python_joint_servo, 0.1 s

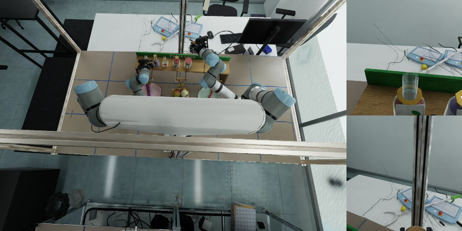R joints 51 -46 111 -69 83 40, 664 -96 544, 83 36 -43, 39 -92 0, 32. L joints -41 -108 -114 -109 -63 -67, 630 314 320, 86 9 -51, 11 -99 0, 57. Camera -233 23 1540, 29 2 -96, 4 -100 -1
right.servo_j([0.882, -0.795, 1.945, -1.210, 1.455, 0.697])
right.gripper.move(0.032)
left.servo_j([-0.712, -1.884, -1.993, -1.903, -1.096, -1.163])
left.gripper.move(0.057)

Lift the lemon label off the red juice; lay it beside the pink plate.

right.gripper.move(0.018)
left.servo_j([-0.724, -1.896, -1.964, -1.923, -1.107, -1.156])
